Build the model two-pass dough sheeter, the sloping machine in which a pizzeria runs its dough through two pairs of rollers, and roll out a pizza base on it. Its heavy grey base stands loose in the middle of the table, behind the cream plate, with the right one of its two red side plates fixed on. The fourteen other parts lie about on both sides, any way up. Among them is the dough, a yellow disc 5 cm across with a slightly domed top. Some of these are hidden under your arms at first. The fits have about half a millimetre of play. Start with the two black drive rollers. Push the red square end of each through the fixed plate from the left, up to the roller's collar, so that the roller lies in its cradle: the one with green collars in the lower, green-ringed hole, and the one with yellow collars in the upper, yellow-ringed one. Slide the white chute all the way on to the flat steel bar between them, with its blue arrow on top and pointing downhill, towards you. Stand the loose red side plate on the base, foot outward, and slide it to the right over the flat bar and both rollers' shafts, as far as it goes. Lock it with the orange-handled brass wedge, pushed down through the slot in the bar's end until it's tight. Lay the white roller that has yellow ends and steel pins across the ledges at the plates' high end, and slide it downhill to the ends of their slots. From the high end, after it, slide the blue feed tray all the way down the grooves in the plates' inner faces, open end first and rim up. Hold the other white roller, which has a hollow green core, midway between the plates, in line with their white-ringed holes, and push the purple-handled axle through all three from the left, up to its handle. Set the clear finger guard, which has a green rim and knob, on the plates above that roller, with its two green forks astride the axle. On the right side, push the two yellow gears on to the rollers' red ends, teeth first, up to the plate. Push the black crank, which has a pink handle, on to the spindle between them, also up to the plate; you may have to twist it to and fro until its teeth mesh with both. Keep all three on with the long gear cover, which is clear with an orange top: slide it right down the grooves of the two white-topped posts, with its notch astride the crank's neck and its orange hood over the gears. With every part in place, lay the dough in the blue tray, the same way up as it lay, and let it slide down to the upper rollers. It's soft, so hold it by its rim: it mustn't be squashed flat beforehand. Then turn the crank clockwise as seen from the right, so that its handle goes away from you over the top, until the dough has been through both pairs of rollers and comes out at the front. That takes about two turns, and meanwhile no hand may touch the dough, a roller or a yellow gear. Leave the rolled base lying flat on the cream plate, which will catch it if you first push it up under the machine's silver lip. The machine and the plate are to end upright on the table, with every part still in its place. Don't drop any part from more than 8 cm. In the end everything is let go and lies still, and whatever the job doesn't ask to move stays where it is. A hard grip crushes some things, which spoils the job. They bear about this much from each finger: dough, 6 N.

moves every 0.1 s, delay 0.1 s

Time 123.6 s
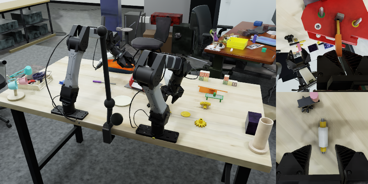C530 R541671519484594530587499549055 L497649593575562480550466580011

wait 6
L501501501
L501501501
L501502502
L502502503500501499490
L502502503
L503502504501501499490
L503503504
L503503505
L504504506502501499490
L504505506
L503506506
L502507505
L502507505
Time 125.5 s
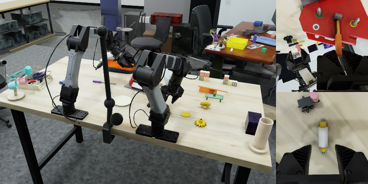C530 R541671519484594530587499549055 L497649594576562480549465579011

L502507505
L502507505
L503507505
L503507505
L502507505
L502507505
L501507504
L501507504
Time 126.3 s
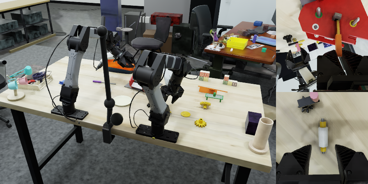C530 R541671519484594530587499549055 L498649594577561480549465580011

L501507504
L500508502500500502490
L499509500499500503490
L497509498497500504490
L496510496496499504490
L496510496496499504490
L495510495496499504490
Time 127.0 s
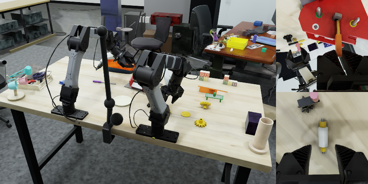C530 R541671519484594530587499549055 L498649594576561479550465580011

L495510495496499504490
L495510495496499504490
L495510494496499504490
L495509494496499504490
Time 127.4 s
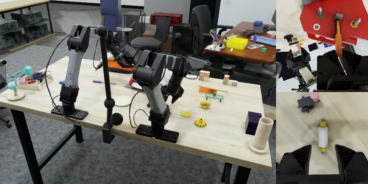C530 R541671519484594530587499549055 L497650593576562479550467580011

L496507493496499504490
L496507492495499504490
L495507493495499504490
L495507493495499504490
L495507493495499504490
L496507494496499503490
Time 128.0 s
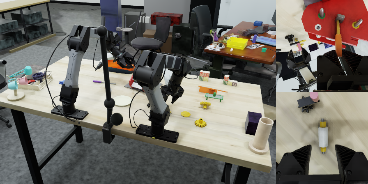C530 R541671519484594530587499549055 L496650592575562477550469581011

L497506496497499502490
L497506496497499502490
L497506496497499502490
L497506496497499502490
L497505497498499502490
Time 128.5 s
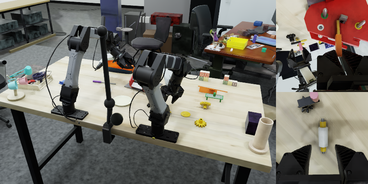C530 R541671519484594530587499549055 L496651592574563476551471581011

L499502499
L500498500
L501497500
L501497500
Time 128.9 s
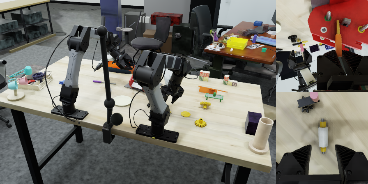C530 R541671519484594530587499549055 L495652591573564476550473582011

L501497500
L501497500
L501497500
L501497500
L501497500
L501497500
L501497500
L500497500
L500497500
L501497500
L501497500
L500497500
L500497500
L500498500
L499495500
L498492499501501499490
L498489499502501498490
L499486501504501497490
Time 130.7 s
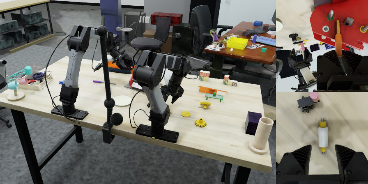C530 R541671519484594530587499549055 L495652590573564475551475583011

L498483502505501496490
L497481501505501496490
L498480503505501496490
L500481505506501496490
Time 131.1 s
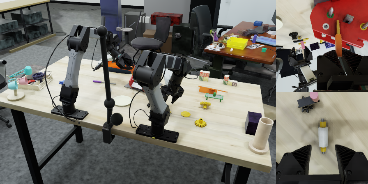C530 R541671519484594530587499549055 L495650590574562475550474582011

L502483508507501496490
L503483509507501496490
L503482510507500496490
L503483510507500496490
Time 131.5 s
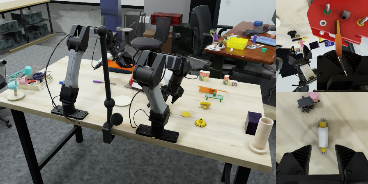C530 R541671519484594530587499549055 L496647591575562476550471581011

L502488508505500497490
L502492507504500498490
L502495506503500499490
L502498505503500499490
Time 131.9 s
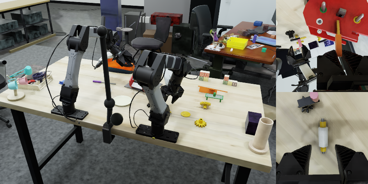C530 R541671519484594530587499549055 L496646592576561477550469581011

L502501505
L502504504
L501506502500501500490
L501509500
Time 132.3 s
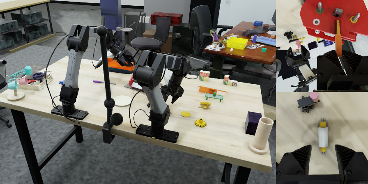C530 R541671519484594530587499549055 L497646593576561478549466580011

L501509500
L501509501
L500509501
L500509501
L500509501
L500509501
L500509501
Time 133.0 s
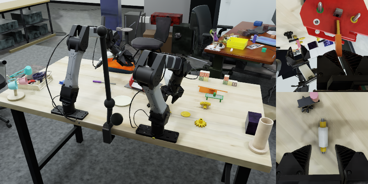C530 R541671519484594530587499549055 L497647593576561478550467580011

L501507500
L500504500
hold
hold
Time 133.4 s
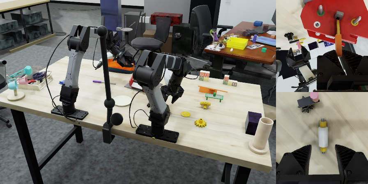C530 R541671519484594530587499549055 L497648593576561477550467580011

hold
hold
hold
hold
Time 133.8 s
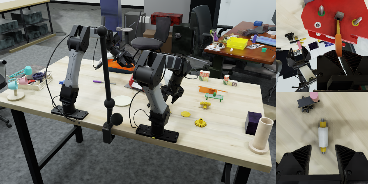C530 R541671519484594530587499549055 L497648593576561477550468580011

hold
L500502501
L501503501499499501490
L501505501
L500505501
L500506501
L500506501498499502490
